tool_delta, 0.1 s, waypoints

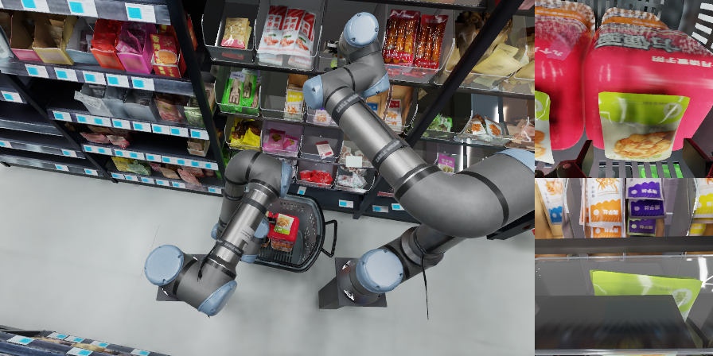R 253 686 838, 11 75 65, -98 0 17, 87. L -48 1443 530, -2 88 48, -100 -6 7, 87. Camera 1775, -1 88 47, 100 1 0

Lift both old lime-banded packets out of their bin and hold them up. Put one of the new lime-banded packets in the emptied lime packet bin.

R503500504499500499501 L501500505500500500499
